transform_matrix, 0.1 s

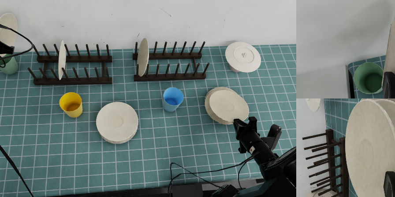R 264 -418 103, 84 5 -54, -54 1 -84, 4. L 516 381 264, 76 17 -63, -9 -93 -36, 4. Camera -1 -6 910, 42 -11 -90, -7 -99 9
right matrix: 0.039 -0.541 0.840 0.264 -0.998 0.012 0.054 -0.418 -0.040 -0.841 -0.539 0.103; gripper: 0.004
left matrix: 0.647 -0.089 0.757 0.516 -0.326 -0.930 0.169 0.381 0.689 -0.357 -0.631 0.264; gripper: 0.004

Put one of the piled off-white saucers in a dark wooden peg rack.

right matrix: 0.039 -0.536 0.843 0.264 -0.998 0.013 0.055 -0.417 -0.040 -0.844 -0.535 0.103; gripper: 0.000
left matrix: 0.744 0.012 0.668 0.511 -0.132 -0.977 0.165 0.358 0.655 -0.211 -0.726 0.262; gripper: 0.000
